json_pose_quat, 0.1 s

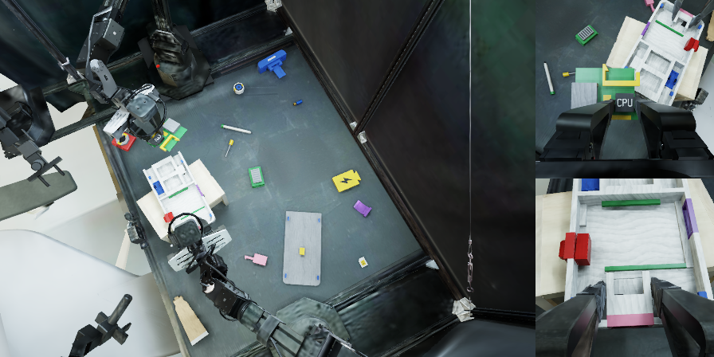R -147 -70 156, -5 85 -52, 100 6 0, 33. L -132 152 233, 22 -49 -84, -85 -52 9, 22. Camera -40 -298 1037, 13 27 -95, 90 -44 0
{"right": {"position": [-0.147, -0.070, 0.156], "rotation": [0.356, -0.599, -0.634, -0.337], "gripper": 0.033}, "left": {"position": [-0.132, 0.152, 0.233], "rotation": [0.172, 0.844, -0.456, 0.223], "gripper": 0.022}}

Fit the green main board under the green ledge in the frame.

{"right": {"gripper": 0.000}, "left": {"position": [-0.143, 0.116, 0.262], "rotation": [0.194, 0.821, -0.489, 0.221], "gripper": 0.000}}
